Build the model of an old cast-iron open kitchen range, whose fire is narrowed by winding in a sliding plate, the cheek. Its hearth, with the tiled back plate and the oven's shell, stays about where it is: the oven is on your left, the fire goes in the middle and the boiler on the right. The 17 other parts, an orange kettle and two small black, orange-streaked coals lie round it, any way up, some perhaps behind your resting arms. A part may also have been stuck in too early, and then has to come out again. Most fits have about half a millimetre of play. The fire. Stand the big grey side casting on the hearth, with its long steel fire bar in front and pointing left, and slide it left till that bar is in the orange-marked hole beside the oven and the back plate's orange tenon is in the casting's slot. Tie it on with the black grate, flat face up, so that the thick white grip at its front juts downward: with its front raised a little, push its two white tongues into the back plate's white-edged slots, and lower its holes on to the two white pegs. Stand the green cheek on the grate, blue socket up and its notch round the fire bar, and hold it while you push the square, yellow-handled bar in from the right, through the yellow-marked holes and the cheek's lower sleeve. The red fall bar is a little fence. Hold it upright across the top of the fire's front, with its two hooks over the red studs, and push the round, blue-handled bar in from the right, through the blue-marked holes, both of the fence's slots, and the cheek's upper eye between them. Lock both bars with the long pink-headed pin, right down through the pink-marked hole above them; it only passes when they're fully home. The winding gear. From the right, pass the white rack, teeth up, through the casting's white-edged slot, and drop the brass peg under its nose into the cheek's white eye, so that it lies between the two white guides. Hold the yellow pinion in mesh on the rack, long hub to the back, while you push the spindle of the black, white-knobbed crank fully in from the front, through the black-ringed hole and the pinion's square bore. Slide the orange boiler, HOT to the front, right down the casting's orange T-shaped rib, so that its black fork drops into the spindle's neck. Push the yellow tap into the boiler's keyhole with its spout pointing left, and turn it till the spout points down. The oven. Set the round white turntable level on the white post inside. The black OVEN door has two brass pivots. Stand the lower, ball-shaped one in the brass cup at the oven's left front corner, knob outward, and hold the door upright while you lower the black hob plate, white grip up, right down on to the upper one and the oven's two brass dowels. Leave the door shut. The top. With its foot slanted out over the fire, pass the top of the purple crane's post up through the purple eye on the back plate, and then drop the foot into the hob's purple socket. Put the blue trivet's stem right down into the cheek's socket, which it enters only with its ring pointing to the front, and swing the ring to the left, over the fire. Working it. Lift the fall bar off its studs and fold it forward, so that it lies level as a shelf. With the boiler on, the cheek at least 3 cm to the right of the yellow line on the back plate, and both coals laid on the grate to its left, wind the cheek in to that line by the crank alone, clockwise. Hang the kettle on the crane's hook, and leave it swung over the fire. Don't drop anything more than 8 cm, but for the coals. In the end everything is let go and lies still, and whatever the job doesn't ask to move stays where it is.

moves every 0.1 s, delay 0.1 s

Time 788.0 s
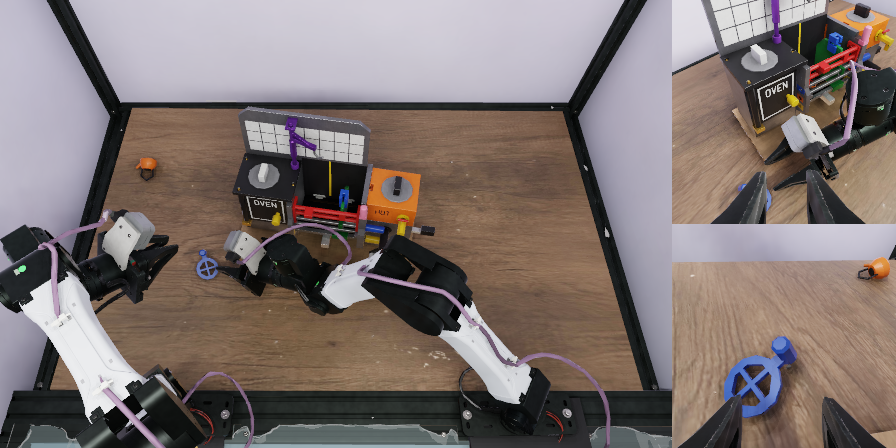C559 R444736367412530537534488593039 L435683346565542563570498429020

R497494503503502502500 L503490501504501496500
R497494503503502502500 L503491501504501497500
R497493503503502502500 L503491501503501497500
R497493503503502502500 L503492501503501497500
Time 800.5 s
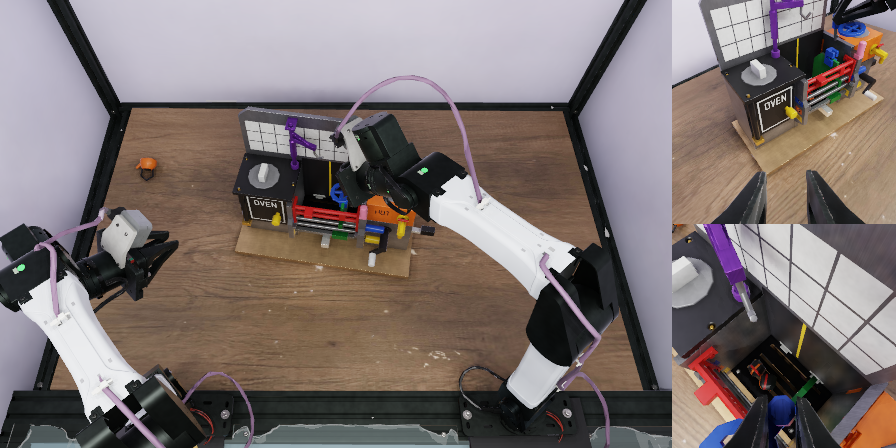C559 R505692387459571558581500558013 L436681347567537564570498428020

R500502499505503505490
R499494499507503507490
R500497498507503506490
R500497498505502504490
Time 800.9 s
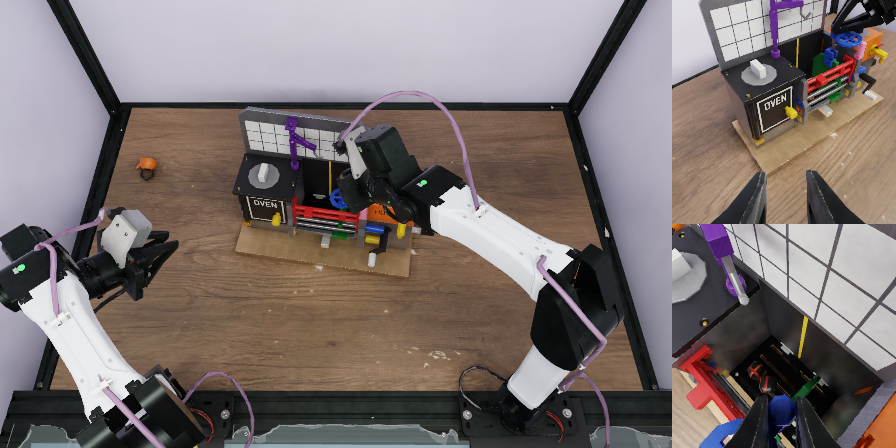C559 R505695387456567560582502557013 L436681347567537564570498428020

R500497498504502502490
R500497498
R501498497
R501498496
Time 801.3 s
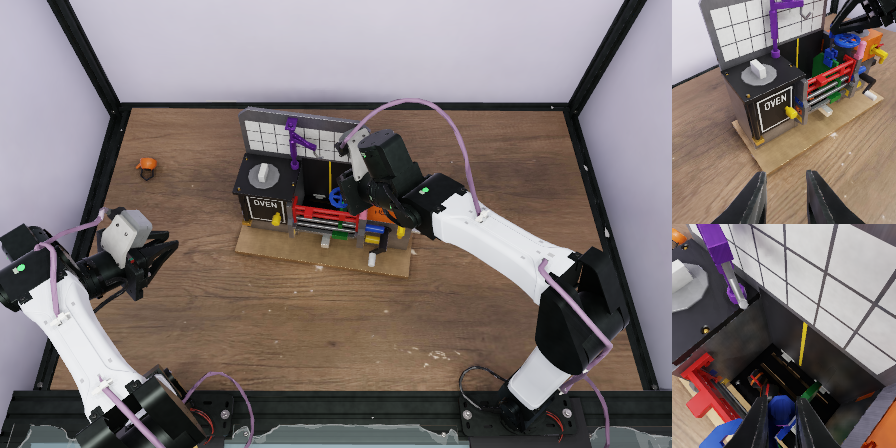C559 R504695387455564563583503556013 L436681347567537564570498428020

R501497496
R502498496
R502498496
R502498496
R502498496
R502498496
R502498496
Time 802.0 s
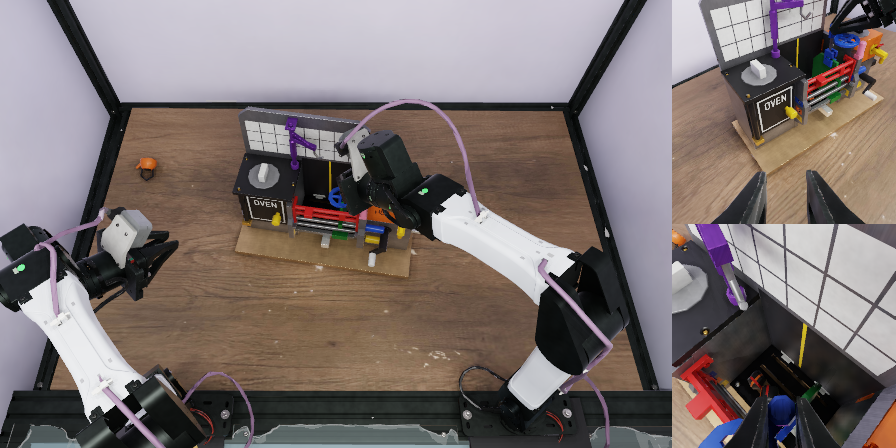C559 R504695387455563563583503556013 L436681347567537564570498428020

R502498496
R501498497
R501498498
R501498499
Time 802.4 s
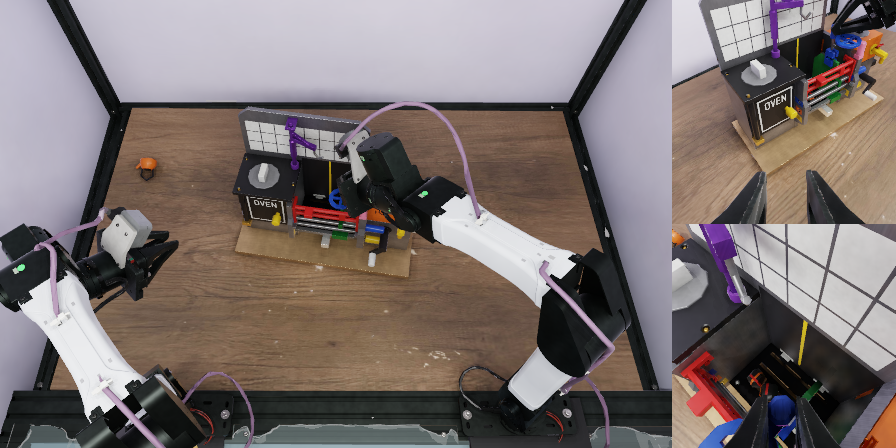C559 R504695386456563564583502556013 L436681347567537564570498428020

R501498499
R501498499
R501498499
R501498499
R501498499
R501498499
R501498499
R500498500
R499497501
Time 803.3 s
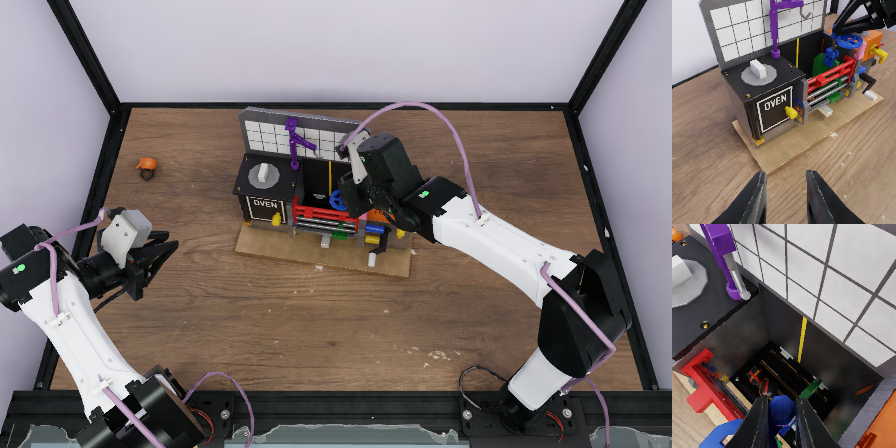C559 R505695386456564563583502556013 L436681347567537564570498428020

R499497501
R499497501
R499497501
R499497501
R499497501
R500497502
R500497502
R499497501
R500497502
R500497502
R500497502
R500497501
R500497502
R499497501
R499497501
R500497502
R500497502
R499497501
R500497501
R499497501
R499497502
R500497502
R500497502
R499497502
R500497502
R499497502
R499497501
R500497501
R500497502
R499497502
R499497502
R499497502
R500497502
R500497502
R499497501
R499497501
R499497501
R500497502
R500497502
R499497502
R499497501
R500497501
R500497502
R499497502
R499497501
R499497502
R500497502
R499497501
R499497501
R500497502
R500497502
R499497501
R499497501
R499497501
R500497502
R499497502
R499498501
R499498500501500503490
R499498500
R499498500
R498498500
R498499501
